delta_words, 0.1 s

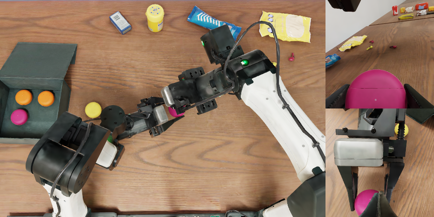R 35 696 261, -65 76 -3, -35 -26 90, 0. L 41 779 270, 93 5 37, 35 21 -91, 49. Camera 906, 1 94 33, 100 -1 0

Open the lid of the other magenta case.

R right 8 down 12 cw 1 tipright 4 L left 3 up 12 near 2 tipaway 2 tipright 1 close 11
